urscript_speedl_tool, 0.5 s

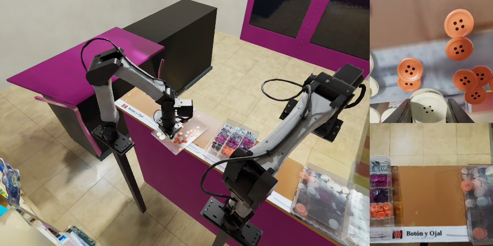R 368 504 420, 29 87 39, 80 0 -60, 98. L -68 802 606, -2 100 0, 71 1 -71, 27. Camera 827, 0 76 65, 100 0 0

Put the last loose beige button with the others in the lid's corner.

speedl(in_tool([0.000, 0.000, 0.000, 0.00, 0.00, 0.00]), a=5) # right
rq_move(0) # right
speedl(in_tool([0.001, 0.000, 0.001, -0.01, 0.01, 0.01]), a=5) # left
rq_move(160) # left
